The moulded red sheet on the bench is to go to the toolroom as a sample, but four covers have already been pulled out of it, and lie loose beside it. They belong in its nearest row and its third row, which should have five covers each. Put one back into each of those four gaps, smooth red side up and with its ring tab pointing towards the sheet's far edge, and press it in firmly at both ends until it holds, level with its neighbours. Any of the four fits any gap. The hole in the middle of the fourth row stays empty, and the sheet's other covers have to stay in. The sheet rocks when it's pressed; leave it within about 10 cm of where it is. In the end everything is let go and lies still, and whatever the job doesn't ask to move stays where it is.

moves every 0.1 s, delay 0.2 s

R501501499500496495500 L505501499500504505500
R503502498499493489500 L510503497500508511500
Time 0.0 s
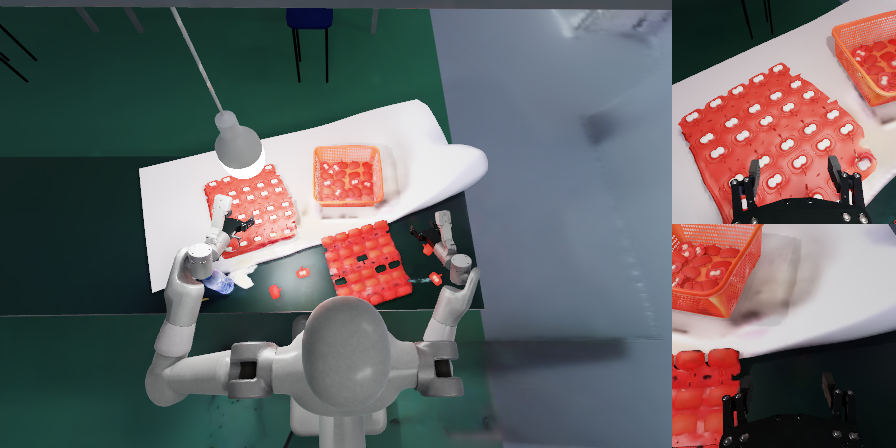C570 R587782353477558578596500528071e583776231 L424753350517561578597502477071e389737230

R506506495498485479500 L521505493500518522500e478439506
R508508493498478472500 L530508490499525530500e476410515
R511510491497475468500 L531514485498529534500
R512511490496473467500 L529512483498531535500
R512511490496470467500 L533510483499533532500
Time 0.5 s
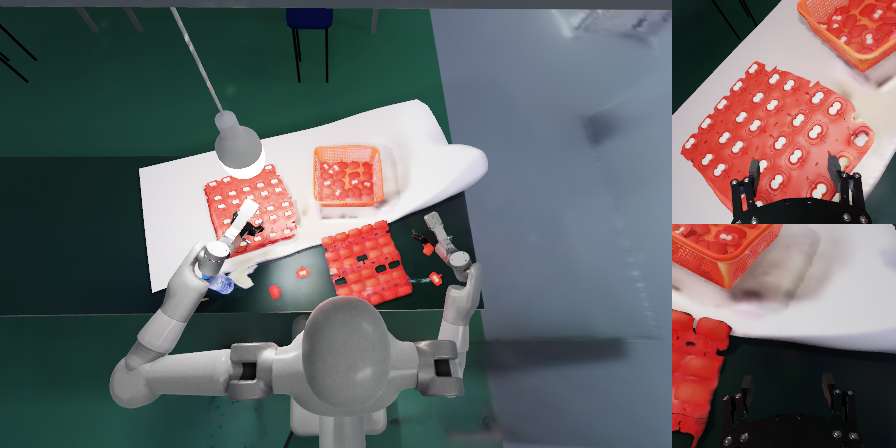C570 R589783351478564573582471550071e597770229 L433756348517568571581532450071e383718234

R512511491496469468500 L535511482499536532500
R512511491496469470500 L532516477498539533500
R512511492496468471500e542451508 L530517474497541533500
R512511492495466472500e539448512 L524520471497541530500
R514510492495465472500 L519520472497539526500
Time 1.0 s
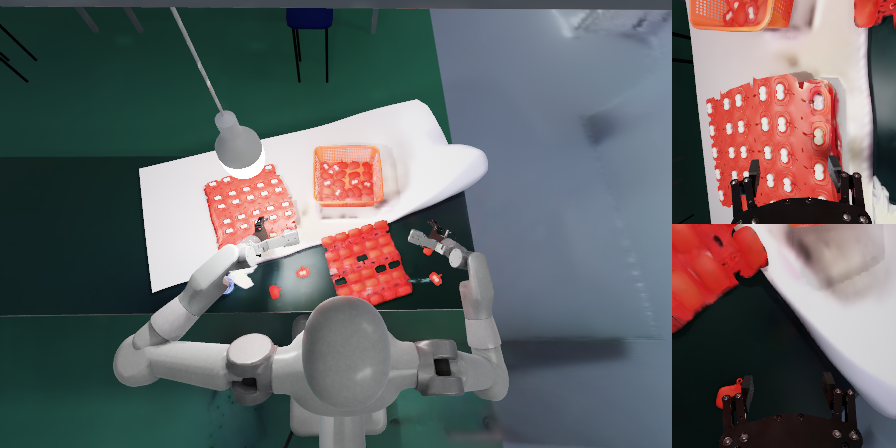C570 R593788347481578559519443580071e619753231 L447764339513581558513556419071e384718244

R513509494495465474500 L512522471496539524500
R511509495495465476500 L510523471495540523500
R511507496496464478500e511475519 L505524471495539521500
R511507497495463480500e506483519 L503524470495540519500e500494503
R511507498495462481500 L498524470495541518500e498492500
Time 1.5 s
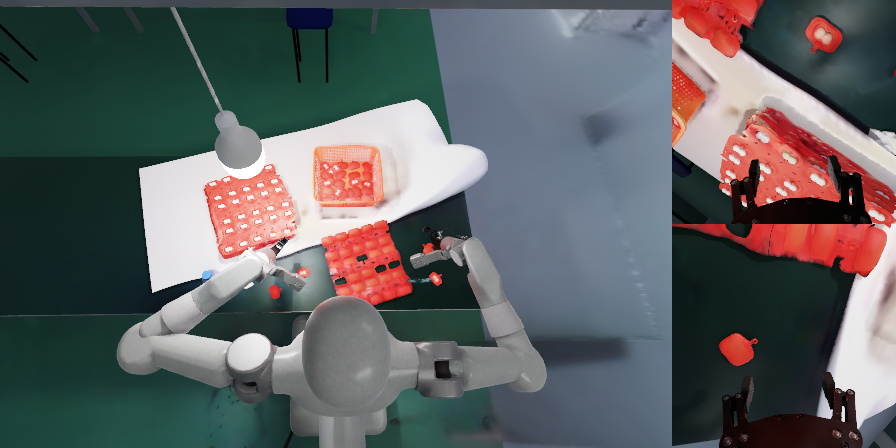C570 R597794344486589544449455573071e631735238 L454774326510590543439540432071e385718250

R508506500495462483500 L494524472495541518500
R504508500494461486500 L492525472494542516500
R503509500494461487500 L491526472493543514500
R502510500493461489500e506466529 L488527473492542513500
R499511499492460491500e511436536 L487528474492542512500
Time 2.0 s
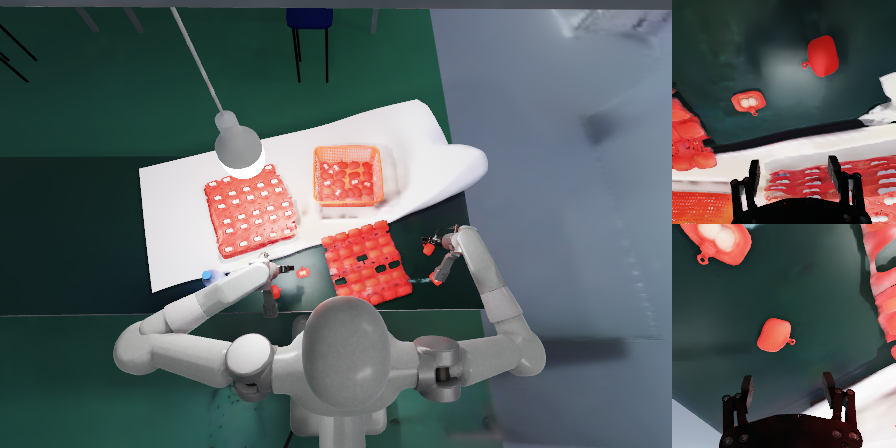C570 R603800341493597525401490513071e630732249 L454787310506597526400505503071e385717250

R512507499492455488500e508432539 L487528476492543509500
R519507497490448487500e500441540 L487530475491543508500
R520509493487445488500e495448540 L487530479490539507500
R521511489485442488500e490452542 L485529484491542507500e507464530
R521508486485449488500e489458538 L484524489492536506500e508471527
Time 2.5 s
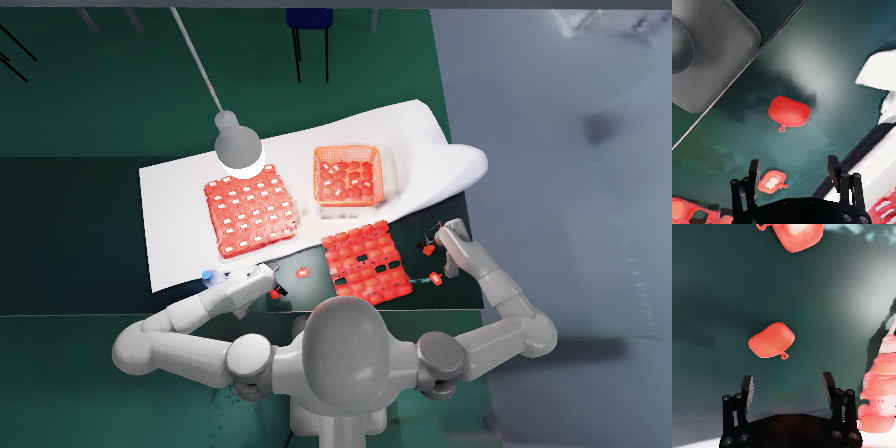C570 R598806342493598516407499463071e630720261 L450801298504599510428496569071e385716251

R523504484485458489500e489463532 L485520490493529506500e509476524
R521497489489474491500e492474521 L488512494495518505500e507484516
R511492502497491496500 L494503499499505502500
R500496504
hold
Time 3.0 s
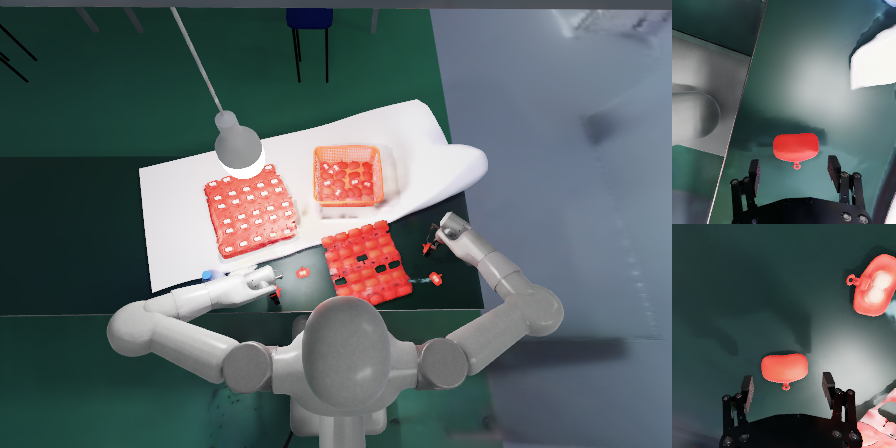C570 R603810339500600500439500421071e627709272 L446809293499600500461500592071e387706261

hold
hold
R500504500500500499494 L501504502500500500494
R499509501500499499494 L501509503500500500494
R498515500 L500515502
R498519500 L499519500
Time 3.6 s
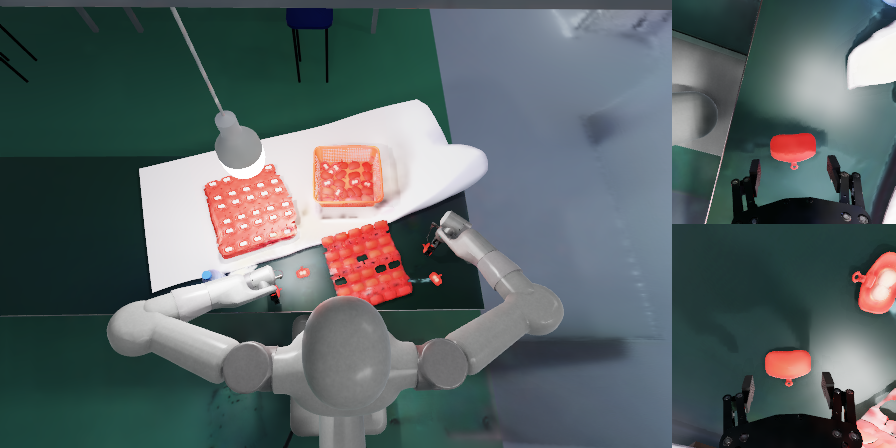C570 R603810340500600500439500420070e626708272 L446810294499600500461499592069e387706261

R499516499e494495510 L499516498e506499511
R499512499e494492510 L499512498e505497510
R502503503 L499506501
R500501503 L499503501
R500501501500500500489 L500502500500500500489
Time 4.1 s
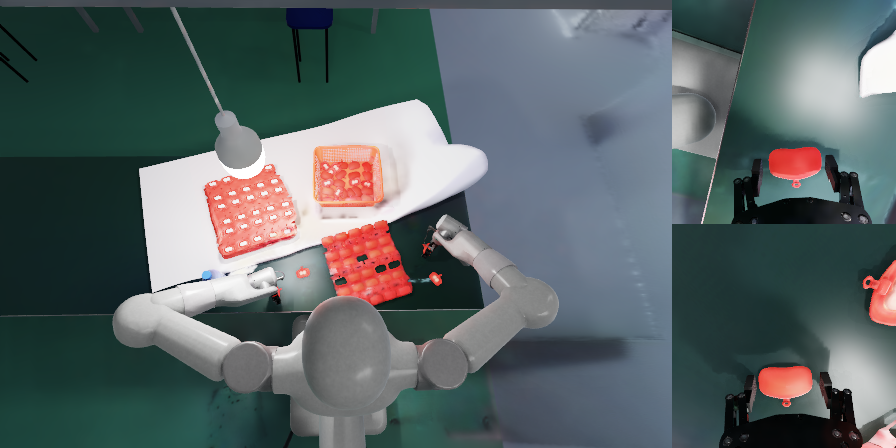C570 R602817339500600500440500420066e624708276 L446817294500600500461500592065e389707265

R500501500500500500489 L500501500500500500489
R500501499500500500484e498492504 L500501500500500500484
R500501499500500500490e497491504 L499501500500500500490
R501499502501499499493 L499501500499500500493
R500500500500500500494 L499501500500500500493
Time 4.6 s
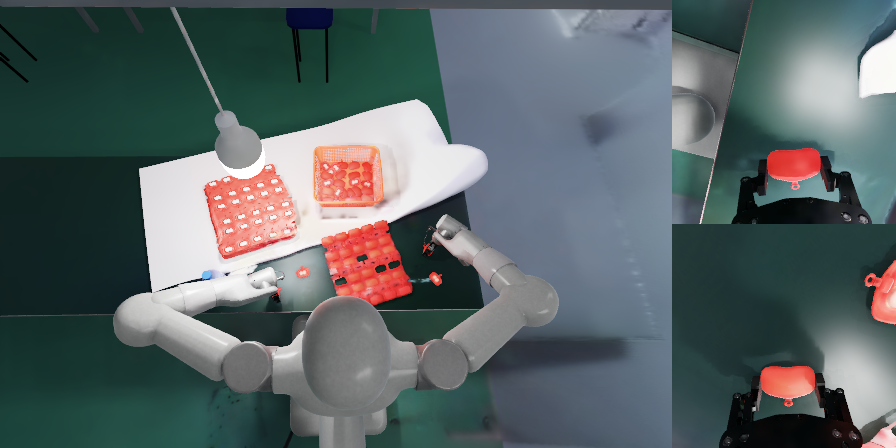C570 R602818339500600500439500420053e623707277 L446818294500600500461499592054e389707265

R500501499500500501494 L499501500500500500494
R500501499500500500504 L500501500500500500504
hold
hold
hold
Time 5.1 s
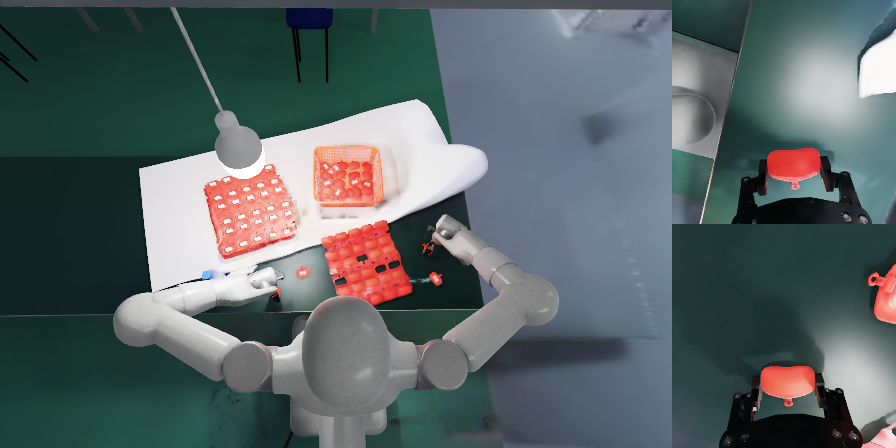C570 R602818340500600500440500420053e623706277 L446818294500600500462500592053e389707266

hold
hold
R500498500 L500497500
R500495500 L500494500
R495487499500502501500 L515484501500493500500
R491480497500504501500 L529476501500487500500
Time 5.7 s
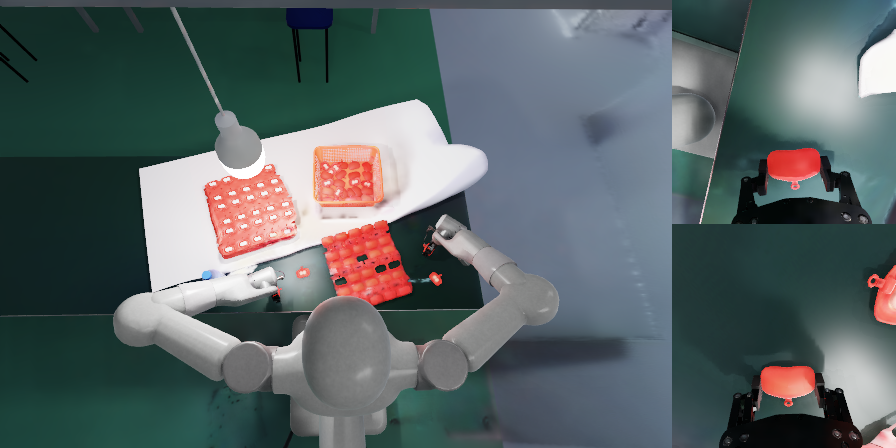C570 R602817340501600500441501420052e623706277 L446817295500600500462500592053e390707266

R482477495501506501500 L547480502501474500500
R475477494501508500500 L556487501501462500500e533499545
R465481490500511501500e502498496 L562490499501451500500e543496554
R458485487501514501500e501504498 L561490499500442503500e551498557
R456490485501515500500 L559492495498437505500e556504554
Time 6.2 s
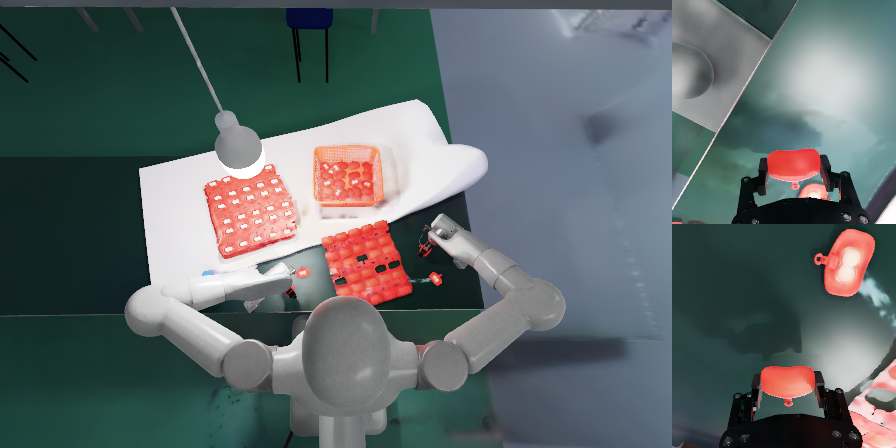C570 R594809336501600499432500427052e625704275 L463810296504600502434501575053e395711273

R454496483500516500500 L557495492497438505500e559510548
R453501481499517500500 L562496490498442503500e563516542
R448501479499518500500e488493519 L568498489499446501500e567520536
R448501479499517500500e484490523 L574499486500462500500e573518531
R452501481499515499500 L575501483500478500500e577515524
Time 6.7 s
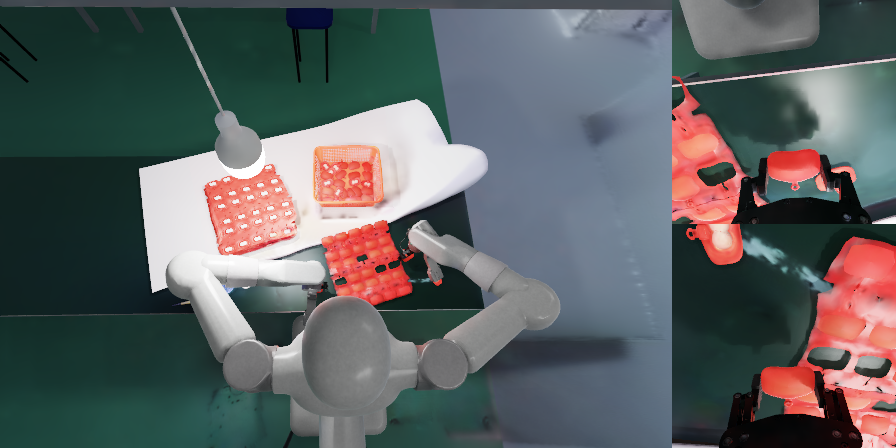C570 R574806328499600501414500449052e624707276 L490808297499600503400499496053e416713293

R461502487500509499500 L559503473500493499500
R467503490501506500500 L541504466
R476504492500504500500 L522504469e533496504
R483505493 L508502478e520487504
R491503497 L499500493
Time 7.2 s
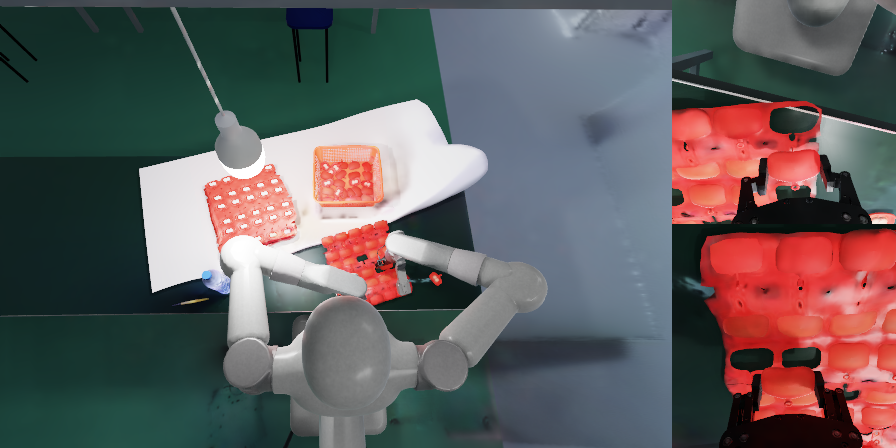C570 R554807320500600500405500469052e617705285 L518809286498600502405499468053e445720303

R497501499 L500500497
hold
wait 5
R500503500 L500501498
R501506501 L500503494
R501511501 L500509493500501500500
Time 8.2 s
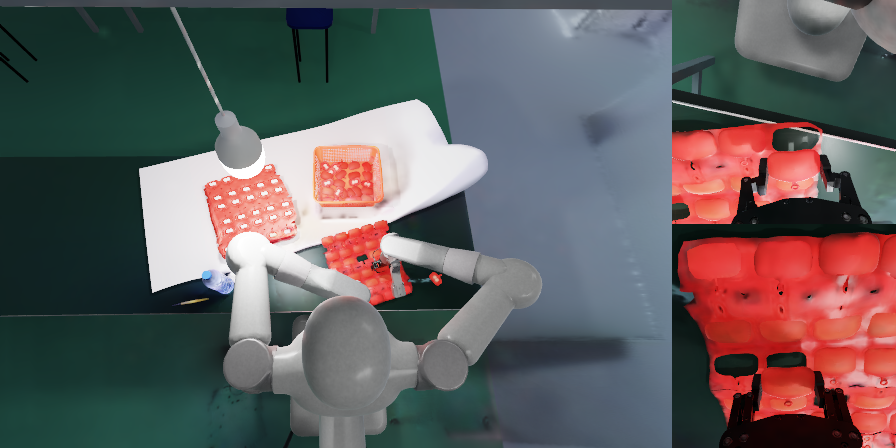C570 R551808319500600500405500469052e615706287 L518809282499600503405500468053e449717304

R501514501 L500513494500502500500e508497500
R500512499 L499511497e508495501
R500509499 L499508501
R499505500 L500505501
R500503500 L500503500
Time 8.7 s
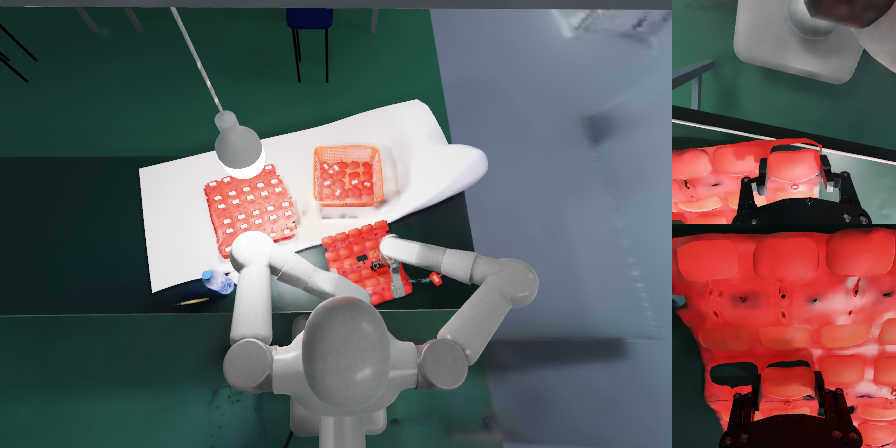C570 R552813319500600500405500469052e614708288 L519814280499600503405500470053e452717304

hold
hold
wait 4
R500500500500500500514 L500500500500500500514
R500500500500500500506 L500500500500500500506
R500497500 L500497500
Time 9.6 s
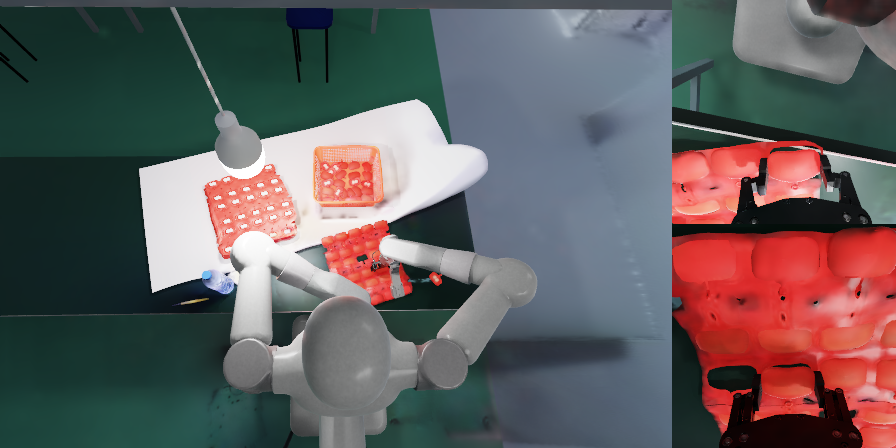C570 R552814319500600500405500469054e614709288 L519815280499600503405500470054e452718304

R500494500 L500494500
R500491501 L500491500
R500489501 L500489500
R501491500501500500470 L500491500500500500469
R501494498501500501470 L500493500500500500469e502489501
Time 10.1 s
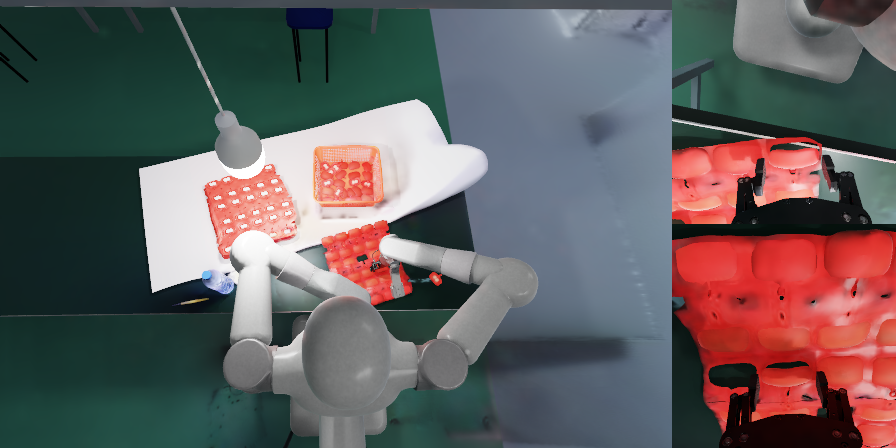C570 R551812319500600499405500469058e614708288 L518813280499600503405500470059e452716305

R501497499501501501480 L500494500500500500479e502489501
R501498500500501500495 L500496501501500500495
R500502501 L500498499
R500507501
R500510500
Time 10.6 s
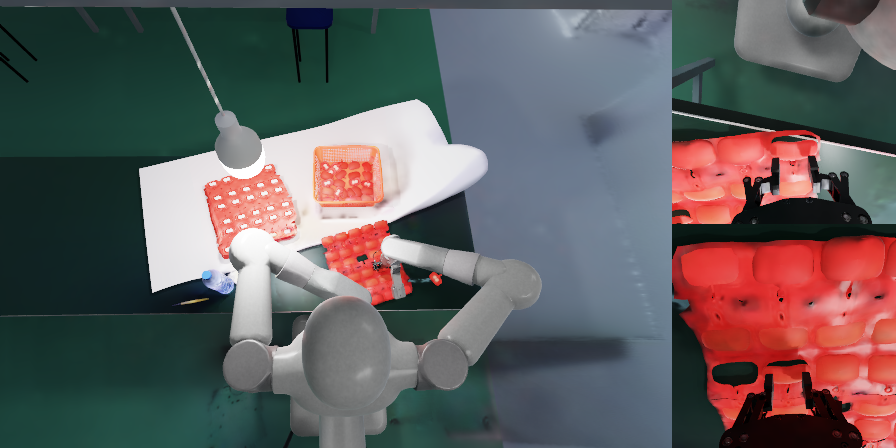C570 R552811318500600500405500470029e615707287 L519810280499600503405500470029e452713305

R500510499
R500509499
R500509500
R500508500
R500507499
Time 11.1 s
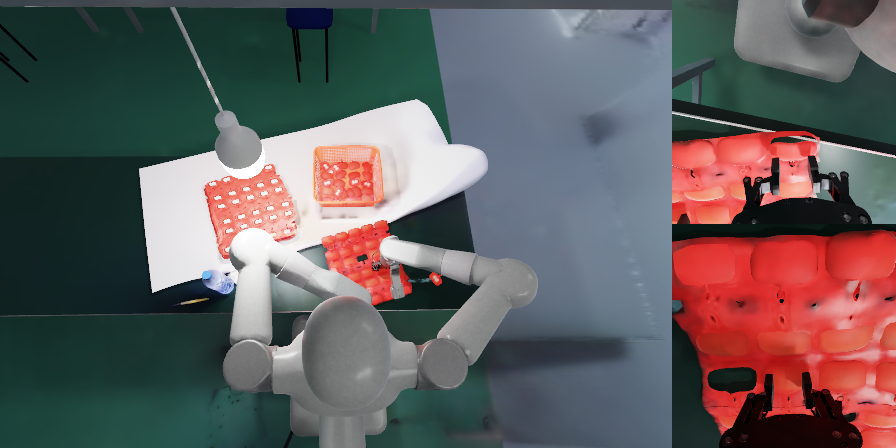C570 R552815319500600500405500469029e614709287 L519810280499600503405500470029e453713305

R500507499 Le501495500
R500506499 Le501495500
R500506499
R500506499
R500506499
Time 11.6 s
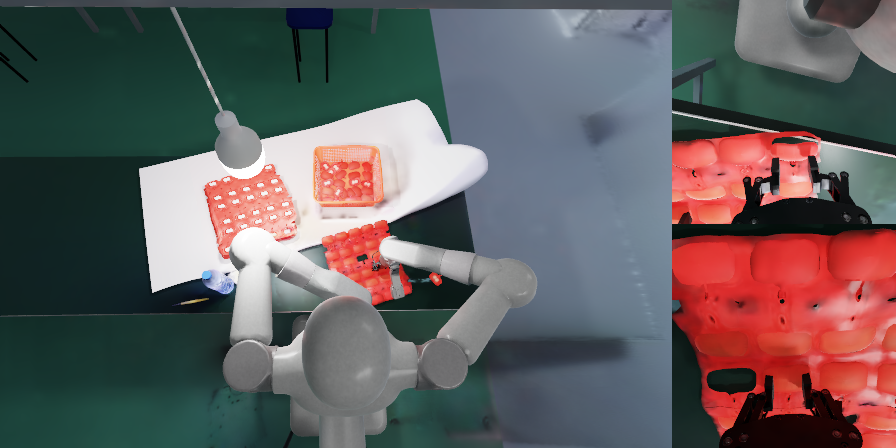C570 R552815319500600500405500469028e614709288 L519810280499600503405500470029e453712305

R500506499
R500506499
R500506499
R500506499
R500506499
R500506499
R500506499
R500506499
R501502499 L500500498498500499500
R501498499 L501500496495499499500
R514483496500498500507 L501503497496499499500
R528469494500496500507 L501505500
R552472494501493500522 L500507500
R567482492502490500518 L500509501
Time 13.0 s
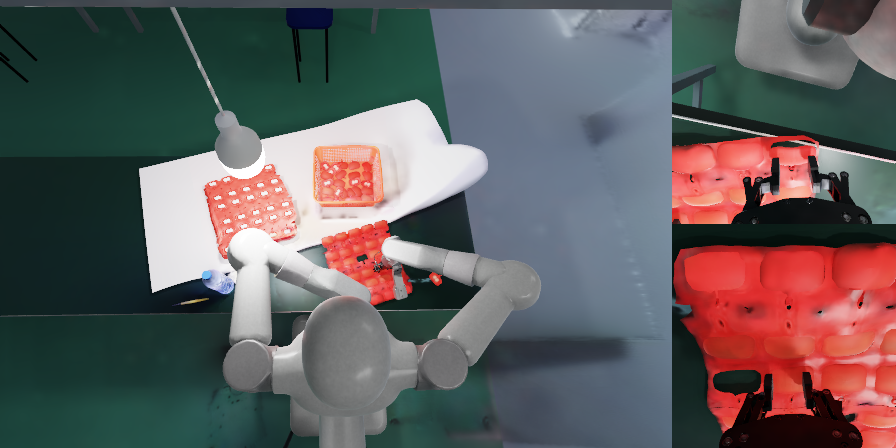C570 R555812317500600499406499467032e617708284 L519810278500600499405500469029e452713305

R575493487500490500527 L500510501
R574498486500490500518 L501510500
R569504486500492500515 L501509500
R565508485499493500506 L501508500
R549509488499496500500 L500507501
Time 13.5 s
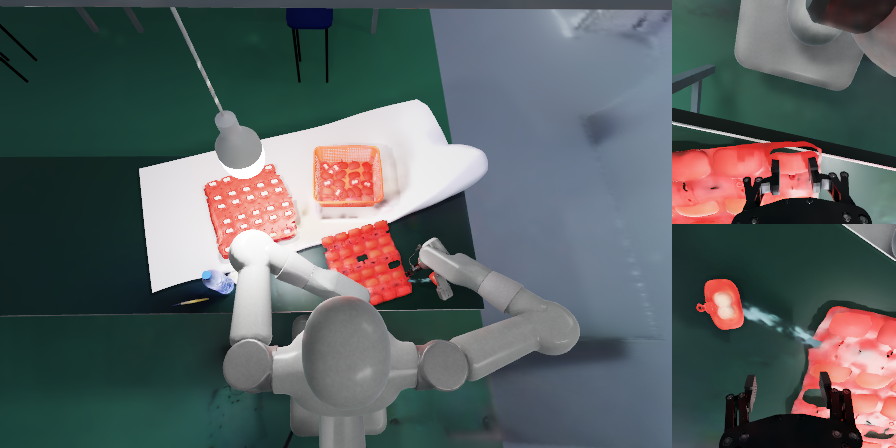C570 R587806314500600501415501447066e632705260 L519814278500600499405500469029e452716305

R535508491e504500481 L500506501
R515504496 L500505501
R504501499 L500504501
L500504501
L500504501
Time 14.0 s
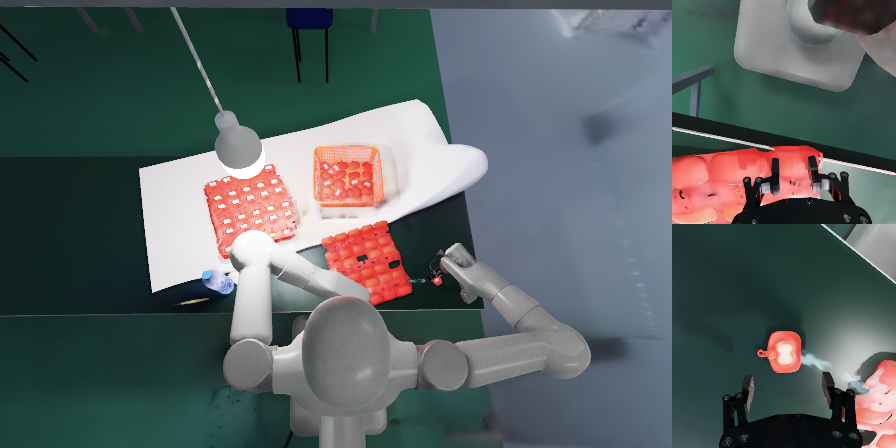C570 R604809311500600500418500442070e635706249 L519816278500600499405500469029e452717305

L500504501
L500504501
L500504501
L500504501
L500504501
L500504501
L500504501
L500504501
L500504501
R500504500500500500484 L500501501
R501508500499500500484 L500498501
R501514499499499500489 L500489508
R499518500 L499479515
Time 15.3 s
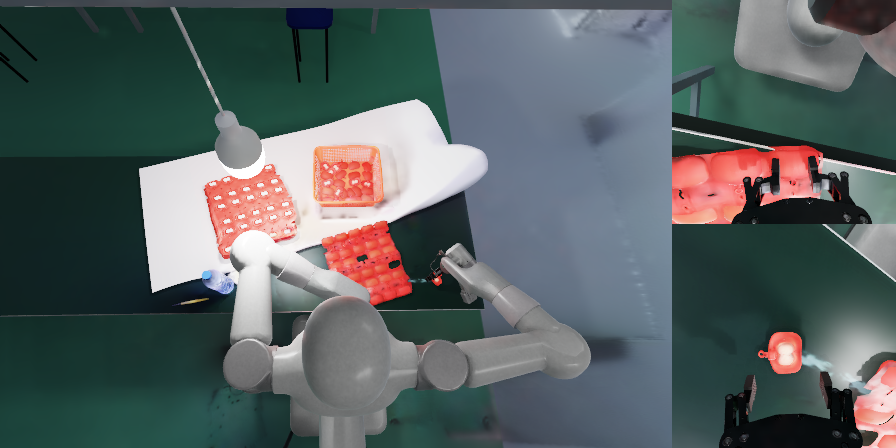C570 R604810311500600501418500443061e635706249 L519816278500600499405500469029e452716305

R499516499 L498473526501500500512
R500512499 L496471533501500499512
R500507499 L493473540500500499527
R499504499 L490475545500500500520
R499501500500500500481 L489479542501499500525e484472497
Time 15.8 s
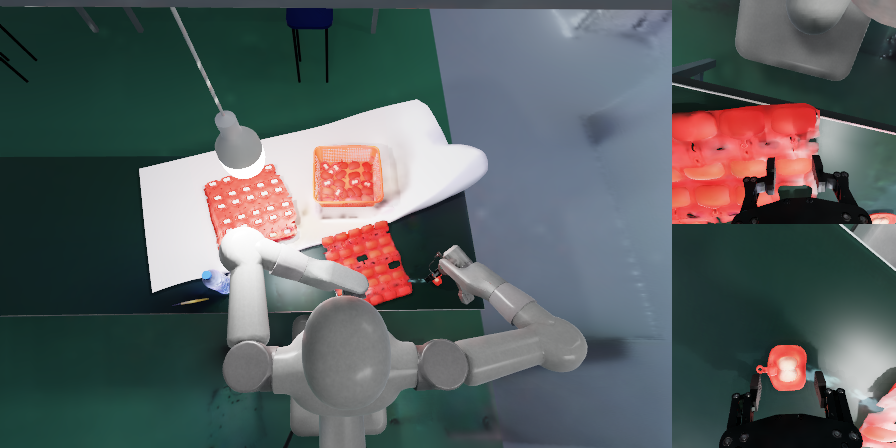C570 R604817311500600500418500442055e635707252 L516805288500600499405499470042e446708305

R500500500500500500481 L488482538501499499515e487472496
R500500501500499500479 L489488529501500500509
R499500501500499500489e499495504 L492493520
R499500500500500500493e499495504 L496497509
R500500501500500500494 L498499504e500493499
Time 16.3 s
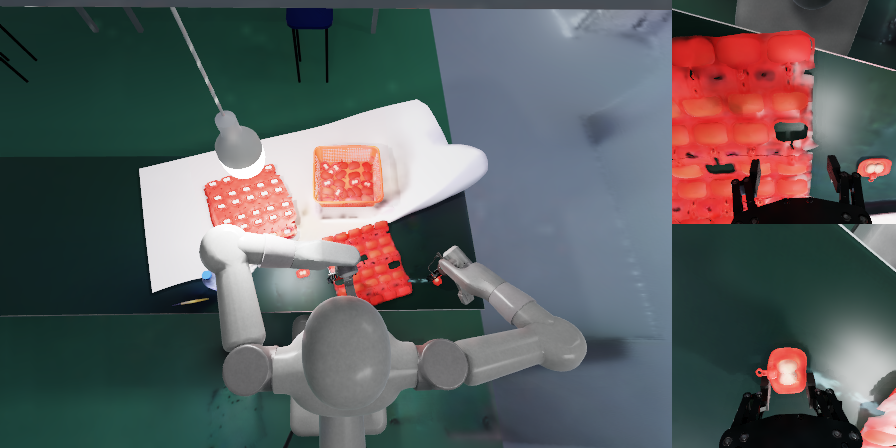C570 R604817311500600500418500442035e635707253 L511797305500600499405500470069e439697303

R500500501500500500494 Le502494499
R500500500500500500504
hold
hold
R500497500 L499498503500497497500
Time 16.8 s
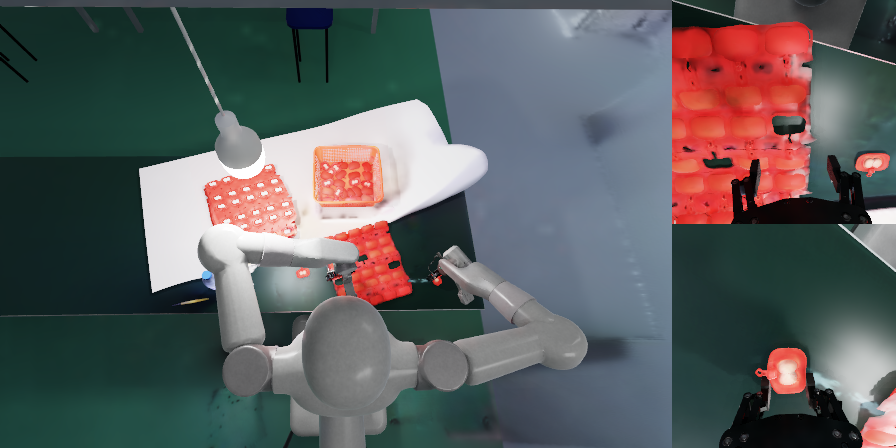C570 R604817311500600500418500442035e634706253 L510796306500600499405500469069e438696303

R500493500 L497496504500495494500
R493477503500501502500 L494492507498489486500
R486462505500502505500 L493489509497485480500
R469457513501505515500 L489488511494481476500
R456458516501509523500 L490488509492480474500
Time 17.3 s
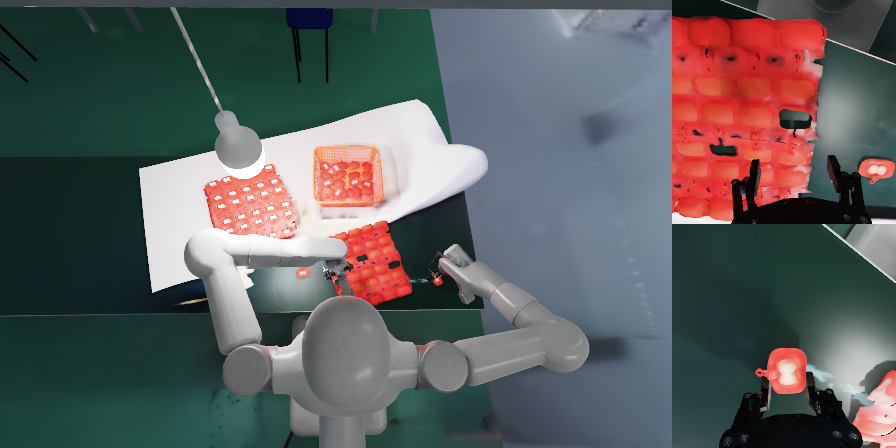C570 R602812311498600499418498443035e635705252 L509794309514599499410513459070e428697299

R451463519500512528500 L490488511490479473500
R449467520498513531500 L491488510489479472500
R449472519495512534500 L491488511486480472500
R447475518494511536500 L491489510484482472500
R447479516491511536500 L491489513483483473500
